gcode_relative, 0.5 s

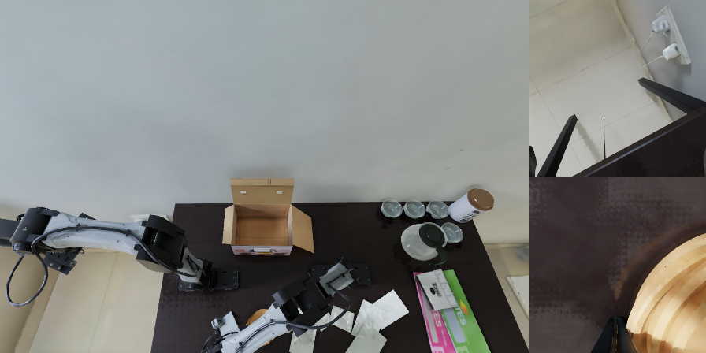R -189 96 13, 13 -20 -97, 58 -78 23, 0. L 65 543 254, 21 20 -96, 89 -45 10, 98. Camera -162 47 1001, 50 -2 -86, -3 -100 1

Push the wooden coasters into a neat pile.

T1 G91 G1 X5.6 Y-0.6 Z4.0 A1.0 B0.6 C0.2 S0.0
T2 G91 G1 X0.0 Y0.0 Z0.0 A0.0 B0.0 C0.0 S98.2
